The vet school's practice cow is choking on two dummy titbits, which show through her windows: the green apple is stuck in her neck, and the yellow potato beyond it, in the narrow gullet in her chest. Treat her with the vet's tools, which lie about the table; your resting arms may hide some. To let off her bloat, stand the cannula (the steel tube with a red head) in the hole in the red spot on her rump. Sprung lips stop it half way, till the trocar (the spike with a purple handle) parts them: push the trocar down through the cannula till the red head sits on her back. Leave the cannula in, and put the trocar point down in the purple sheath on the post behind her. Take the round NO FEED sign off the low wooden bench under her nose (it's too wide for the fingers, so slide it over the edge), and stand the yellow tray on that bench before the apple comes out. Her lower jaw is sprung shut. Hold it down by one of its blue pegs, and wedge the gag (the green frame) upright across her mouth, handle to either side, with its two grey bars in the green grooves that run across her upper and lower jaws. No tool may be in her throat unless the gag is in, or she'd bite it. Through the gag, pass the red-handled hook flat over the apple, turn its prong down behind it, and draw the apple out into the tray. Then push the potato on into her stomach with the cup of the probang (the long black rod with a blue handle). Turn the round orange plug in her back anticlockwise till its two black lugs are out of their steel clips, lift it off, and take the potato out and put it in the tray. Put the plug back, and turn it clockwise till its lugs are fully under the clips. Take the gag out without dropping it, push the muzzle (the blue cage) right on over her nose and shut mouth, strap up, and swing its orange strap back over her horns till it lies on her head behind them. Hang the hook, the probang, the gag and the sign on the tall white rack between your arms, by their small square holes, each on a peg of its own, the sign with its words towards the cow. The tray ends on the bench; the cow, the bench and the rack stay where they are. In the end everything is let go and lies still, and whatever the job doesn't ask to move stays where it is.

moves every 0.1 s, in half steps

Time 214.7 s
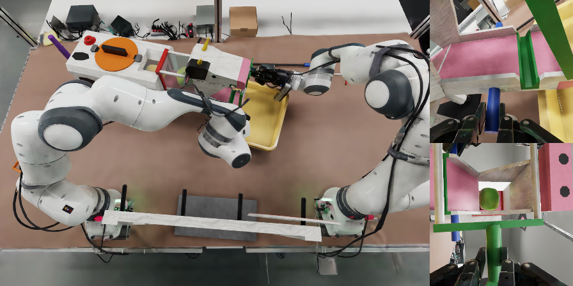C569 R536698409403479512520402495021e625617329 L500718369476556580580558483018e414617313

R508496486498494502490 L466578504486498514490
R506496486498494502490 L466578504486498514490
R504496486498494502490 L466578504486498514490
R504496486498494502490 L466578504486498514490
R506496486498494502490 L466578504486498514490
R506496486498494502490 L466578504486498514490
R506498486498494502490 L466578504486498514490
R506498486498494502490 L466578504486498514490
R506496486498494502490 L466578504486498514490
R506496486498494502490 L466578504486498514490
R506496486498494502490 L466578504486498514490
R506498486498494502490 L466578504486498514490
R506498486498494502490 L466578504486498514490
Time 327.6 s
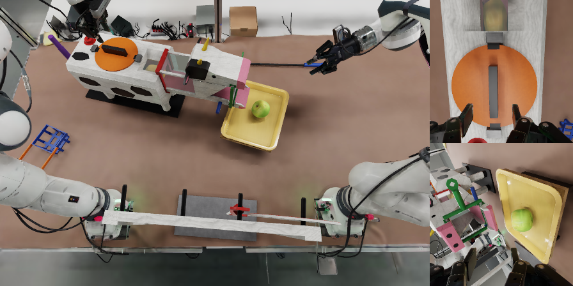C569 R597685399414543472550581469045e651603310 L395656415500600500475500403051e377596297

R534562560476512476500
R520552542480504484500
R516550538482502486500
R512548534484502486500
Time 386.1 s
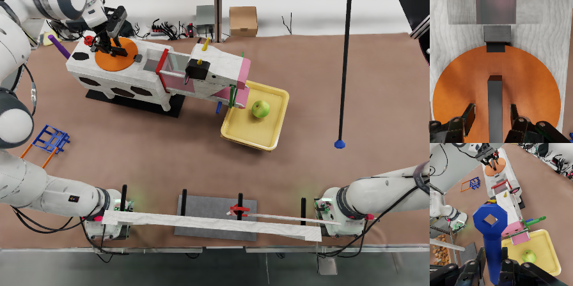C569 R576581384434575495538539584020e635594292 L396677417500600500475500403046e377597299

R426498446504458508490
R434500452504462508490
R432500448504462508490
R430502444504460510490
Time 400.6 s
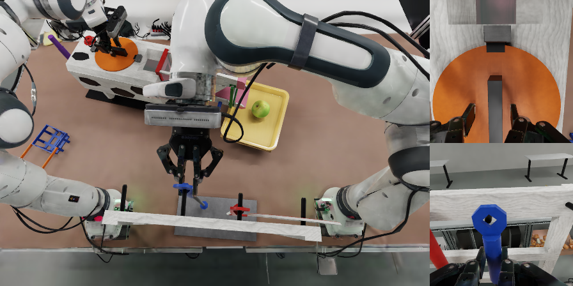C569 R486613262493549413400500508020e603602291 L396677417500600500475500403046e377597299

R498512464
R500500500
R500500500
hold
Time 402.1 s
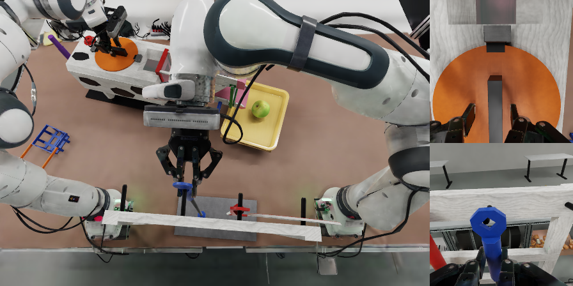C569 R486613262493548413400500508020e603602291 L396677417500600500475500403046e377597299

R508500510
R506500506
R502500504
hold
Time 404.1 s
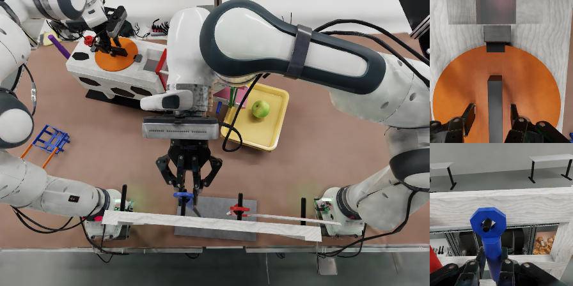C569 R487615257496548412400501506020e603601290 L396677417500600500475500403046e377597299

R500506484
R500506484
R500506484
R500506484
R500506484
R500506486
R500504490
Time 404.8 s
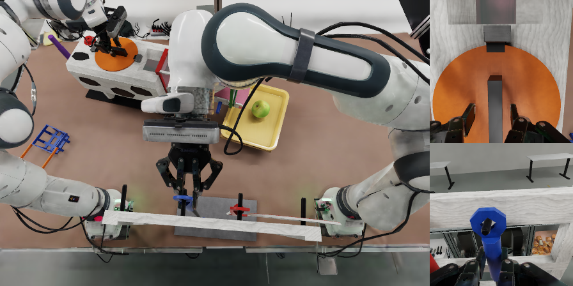C569 R486615256494548413400501508020e604601289 L396677417500600500475500403046e377597299

R500504494
hold
R500502502
R500502504
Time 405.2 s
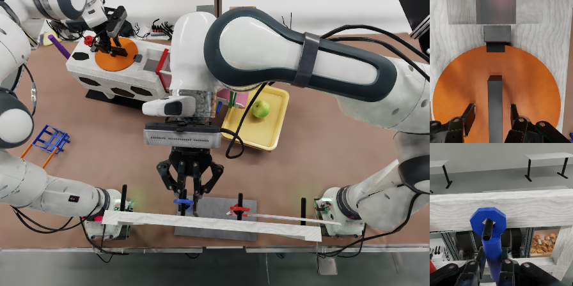C569 R487615255493549413400500508020e605600288 L396677417500600500475500403046e377597299

R500502506
R500502506
R500502506
R500502506
R500502504
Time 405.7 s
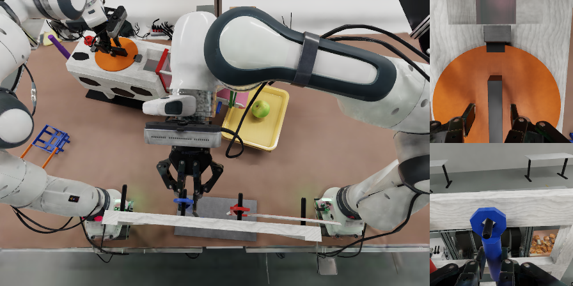C569 R486615255493549413400500508020e605600288 L396677417500600500475500403046e377597299

hold
hold
hold
hold
R500502500500498500516 L500500500500500500460
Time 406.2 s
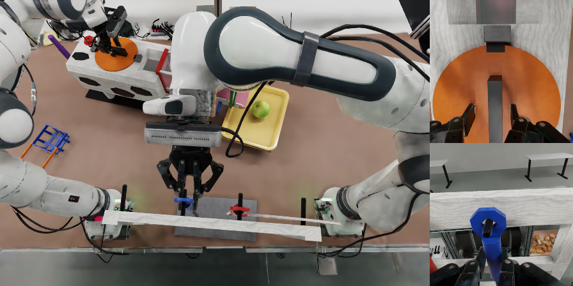C569 R487615255493549413400500508020e605600288 L396677417500600500475500403045e377597299

R500500500500498500516 L500500500500500500460
R500500500500498500516 L500500500500500500460
R500498500500498500510 L500500500500500500472
L502500506502502500484
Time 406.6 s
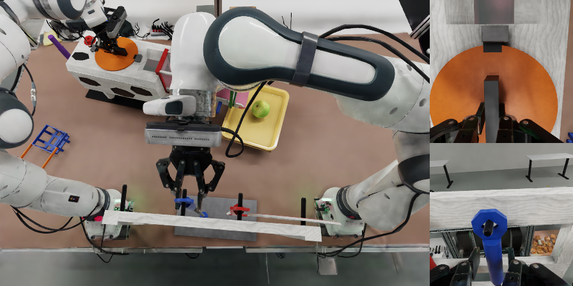C569 R487616255493549413400500508036e605600288 L396677416500600499475499403017e377597298

L502500506502502500484
L502500506502502500484
L502500506
L502500506
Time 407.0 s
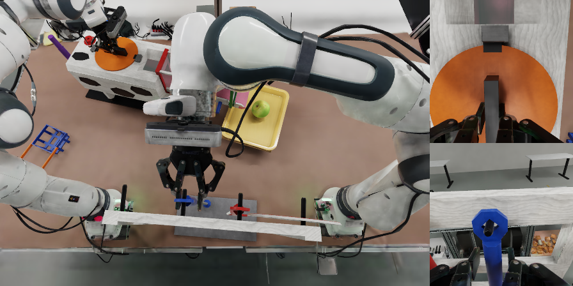C569 R487616255493549413400500507036e605600288 L396677416500600499475499403017e377597298

L502500506
R496498500 L502500506
R500498530 L502500506502492500490
R502500558 L502500504502484500490
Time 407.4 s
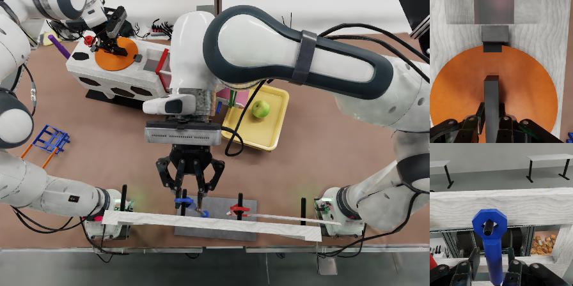C569 R487615256494548413400500507036e604600289 L396677416500600499476499403017e377597298

R508504586498502498500 L502500504502476500490
R510508604498504498500 L500500506502470500490
R512510594498504498500 L500502506502472500490
R518518588492510494500 L500502504502472500490
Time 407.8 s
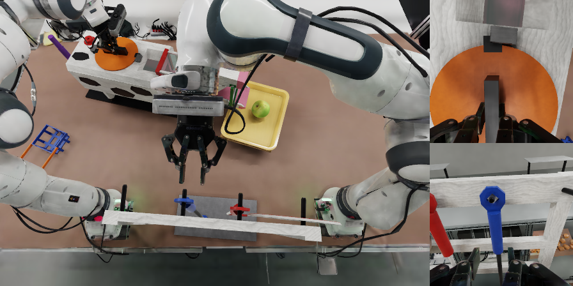C569 R488616270493546412400501509036e604602293 L396676416500600499487499401017e377597298

R526524580488514490500 L500502504502472500490
R530526576484516488500 L500502504502472500490
R540534574478520486500 L500502504502472500490
R546540572474524486500 L500502504502470500490
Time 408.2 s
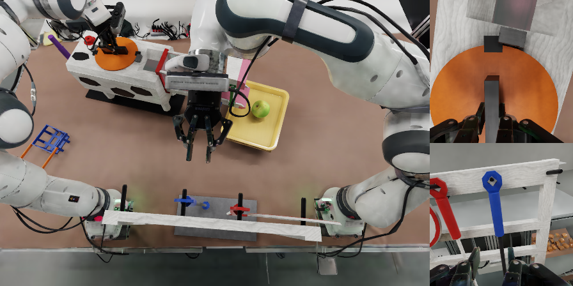C569 R491619283489539409401508515036e605603297 L396676416500600499498499400017e377597298

R546542562476524486500 L500504504502472500490
R552546560476526484500 L500504504502470500490
R558546556476528484500 L500504504502470500490
R556540548480528484500 L500504502502472500490
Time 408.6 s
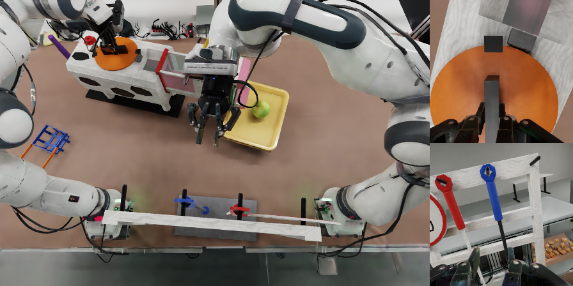C569 R495625293483528406404516523036e609602300 L396676417500600499508499400017e377597298

R560542548478530484500 L500504502502472500490
R560542550478532484500 L500504502502474500490
R558540544480530486500 L500504502502476500490
R560542546478532486500 L500504502502482500490
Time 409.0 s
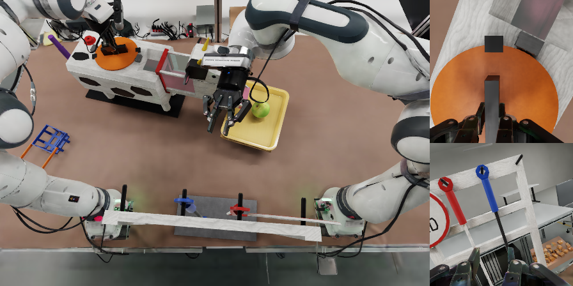C569 R501631303472518406409526532036e613600299 L396676417500600499518499402017e377596298

R560542548476532486500 L500506502502486500490
R556538542478530486500 L500506502502490500490
R558540544478530486500 L500484502502492500490
R558540546476532484500 L500464502502492500490
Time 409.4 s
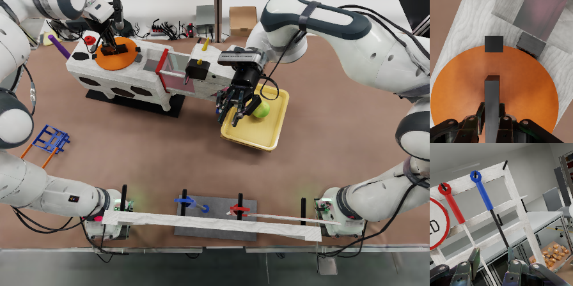C569 R508638314460507409416537540036e618599300 L396676417500600499521499402017e377596298

R554534540478530486500 L500452502502492500490
R556534542476532484500 L502428498502494500490
R558536544474532482500 L504410492
R554530538476530484500 L504410488
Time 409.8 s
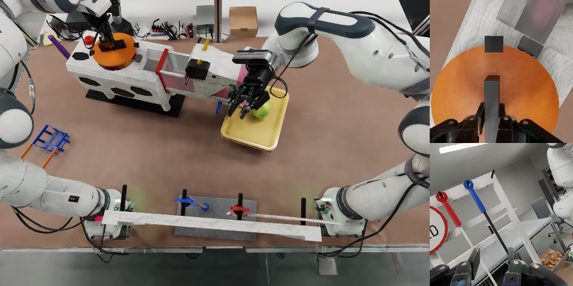C569 R514643322450499414423545545036e620599300 L397671417500600499523499403016e377596298

R554530538476530484500 L518422460
R554530538474530482500 L530434434
R552530538474530482500 L538446414
R552530538476530482500 L542458398
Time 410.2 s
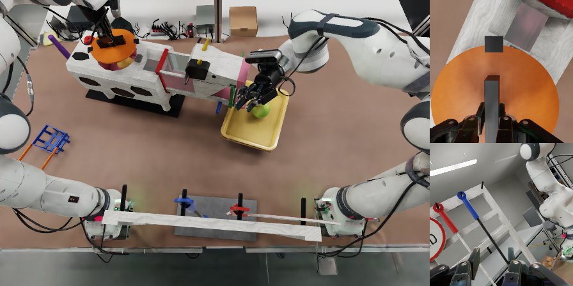C569 R521649332438491422432556548036e623599301 L401662413501600499523499403016e377595294

R550530536476530484500 L542470388
R548530536476530484500 L539480380
R538522524482524486500 L526486398
R536524526482524484506 L526488400
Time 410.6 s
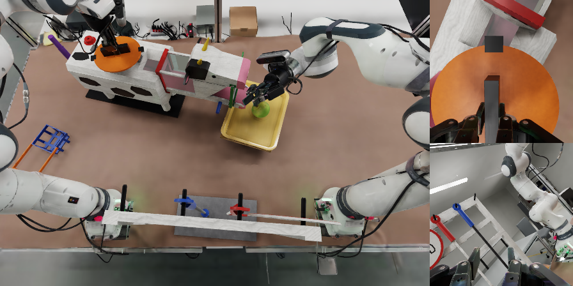C569 R527653339429486431440563549036e625599302 L407661400500600498523498403016e376593285

R536526528480524484506 L528488400
R540530536478528482506 L536488396
R534526526480524484500 L532488412
R536528530480524484500 L534488410
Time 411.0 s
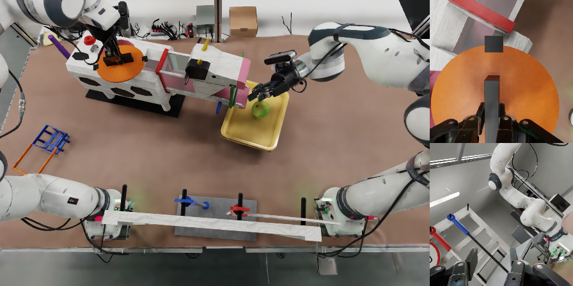C569 R532657346422484439448570548042e627599303 L412660389499600497523498403016e375591276

R538528532478526484500 L534488406504496500490
R540532538476528484500 L538490400504496498490
R536526528480524486500 L534490412504496498490
R538530530480524486505 L536490408504496498490
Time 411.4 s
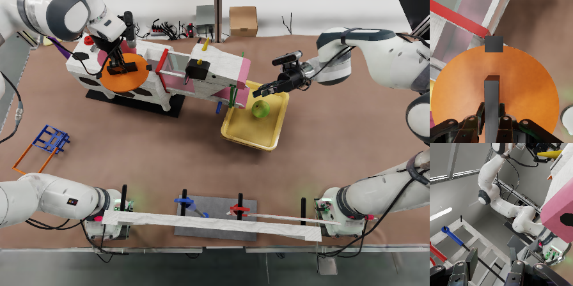C569 R536661352416482448455576547042e629599303 L417660380498600498522498403016e374591269

R538532534478524486505 L538490404504496496490
R540536540476526484505 L544490396504496496490
R534530530478522486500 L536490408504496494490
R536532534478524488500 L536496404502496494490
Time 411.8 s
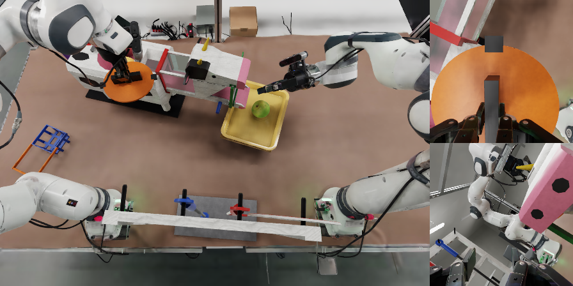C569 R541665360410482460464583543047e631599304 L423660368497600499522499402016e373592260

R538534536476524488500 L538502402502496494490
R542540542474526486500 L542508394502496494490
R536534532478522488500 L534506410502496494490
R538536536476522488500 L530526420502496494490
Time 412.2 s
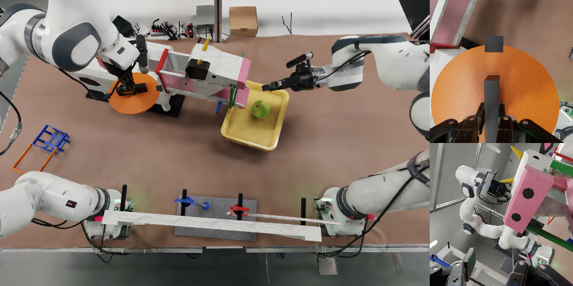C569 R546669366406483470471587539047e632599304 L428662358497600498522499402016e371593254

R538538540474524488500 L524546430504494494490
R542544546472526488500 L526566432504494494490
R536536532478522490500 L520554444502494494490
R538538532478522490500 L514562454502494494490
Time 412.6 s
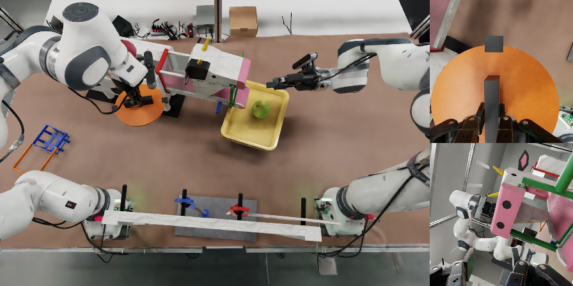C569 R551674374403484483479592533047e633599305 L432671350497600498522499402016e370594249

R538540536476524490500 L508566468504494494490
R542544542472526488500 L504578476504494494490
R538536532476520490500 L504564476502494494490
R540536532476522492500 L504568476502494494490
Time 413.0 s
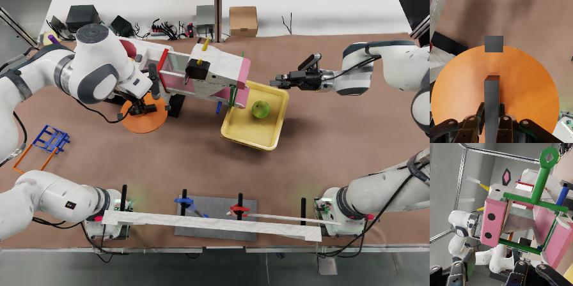C569 R556679381401487494486596526047e634599305 L432683349497600499522499402016e369594249

R542538536476524492500 L506572480502496494490
R546544542474526490500 L508582484502496494490
R538538530478520492500 L510568484500496494490
R540536530476522492500 L510574486500494496490
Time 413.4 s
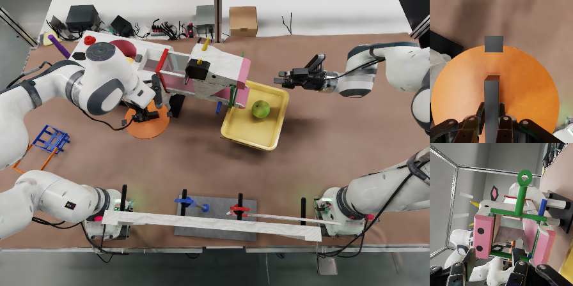C569 R561683388401490505491598518047e635600306 L431694348498600500522500402016e370594250

R542538534474522492500 L512578490500494496490
R546542538472526490500 L512586490500494496490
R540536528478522492500 L510572490500494496490
R536532522480518492500 L510574490498494496490
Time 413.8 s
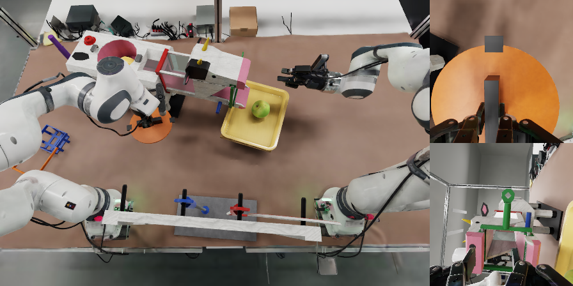C569 R566688395401495516496600509047e636600307 L431706348498600500522500402016e372592255

R532528516482516494500 L510578490500494496490
R532528518482516494500 L510586490500494496490
R526524512484514496500 L508572490500494496490
R520518504488510496500 L506574490500494496490
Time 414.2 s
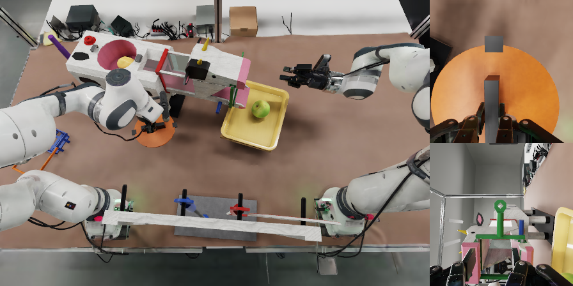C569 R569690398402498521498600504047e636600307 L432717348498600500522500402016e375592261

R514514496490508498500 L506578492500494496490
R510510492492506498500 L506586492500494498490
R508510490492506498500 L504570492500494498490
R508510490494504498500 L502576494
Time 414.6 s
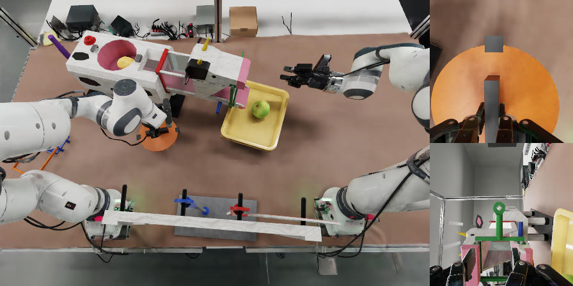C569 R570691399403498523499600503047e636600307 L433730347500600499522499402016e379591271

R508510490494504498500 L498578498
R508510488494504498500 L496586500
R508510488494504498500 L492572498
R508510488494504498500 L492568498
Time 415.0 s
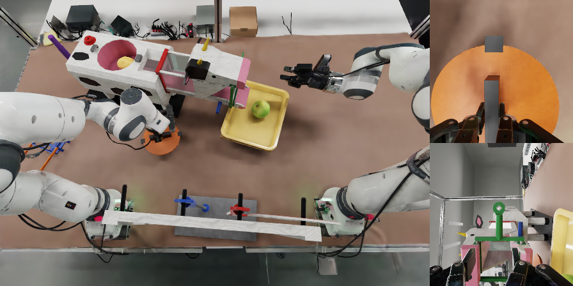C569 R570691399403498523499600503047e636600307 L433742346500600499522499402016e383593282

R508510488494504498500 L492560500
R508510488494504498500 L494552502
R508506490494504498500 L494542502
R506500492 L494534502
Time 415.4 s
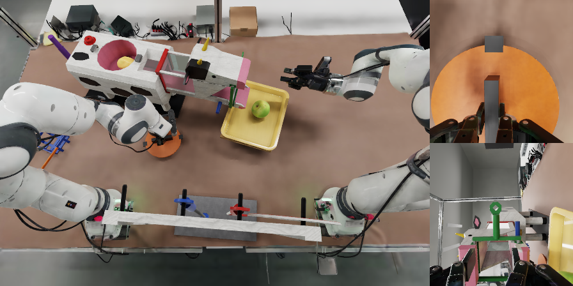C569 R571693398403499524499600500047e636600307 L433751346500600499522499402016e386595291

R502496494 L496526502
R500492496 L496518504
R500490496 L494510506
R500490496 L494510510
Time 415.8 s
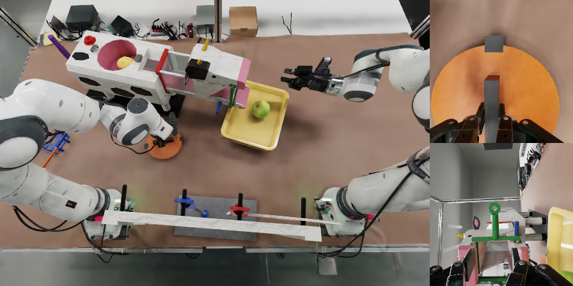C569 R571693398403499524499600500047e636600307 L433755345500600498522498402016e388597295

R500490496 L492510510
R500490496 L492512510
R500490496 L494514508
R498490496 L494512504
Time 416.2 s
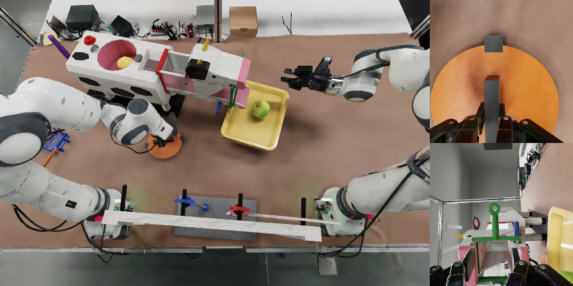C569 R571693398403499524499600499047e636600307 L433756346500600500522500402017e388597297

R498490496 L494510502
R500492496 L492508500
R500494496 L492508500
R500496496 L492508498
